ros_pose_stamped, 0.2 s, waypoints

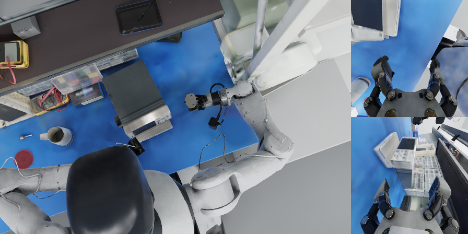R 334 -283 135, 10 98 -16, 13 15 98, 108. L 194 17 113, 12 -33 -94, -94 -34 0, 99. Camera 103 -164 1394, 16 -5 -99, -32 -95 -1
right_pose: {position: {x: 0.3339, y: -0.2834, z: 0.1354}, orientation: {x: -0.081, y: -0.758, z: -0.647, w: 0.006}}
right_gripper: {position: 0.1075}
left_pose: {position: {x: 0.1937, y: 0.0173, z: 0.1135}, orientation: {x: 0.806, y: -0.565, z: 0.144, w: 0.102}}
left_gripper: {position: 0.0985}

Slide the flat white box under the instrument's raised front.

right_pose: {position: {x: 0.3327, y: -0.2840, z: 0.1335}, orientation: {x: -0.083, y: -0.760, z: -0.644, w: 0.008}}
right_gripper: {position: 0.1070}
left_pose: {position: {x: 0.1938, y: 0.0173, z: 0.1135}, orientation: {x: 0.806, y: -0.566, z: 0.143, w: 0.103}}
left_gripper: {position: 0.0997}
